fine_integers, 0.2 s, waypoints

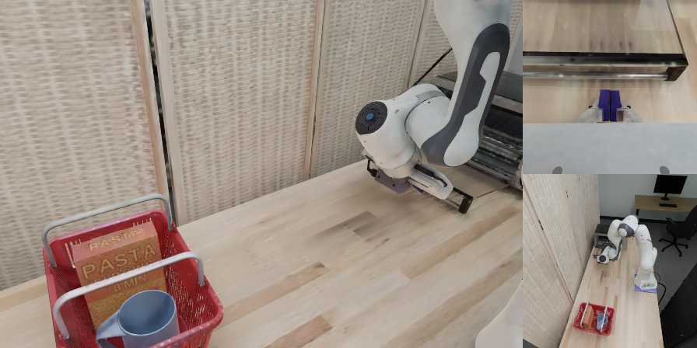R 390 -244 45, -2 -68 -73, -100 0 3, 0. Camera -77 519 560, 72 -47 -51, -55 -84 1
38974,-24434,4518,17786,-17680,6768,0

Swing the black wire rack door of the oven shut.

39401,-25896,3135,17547,-17615,7215,0
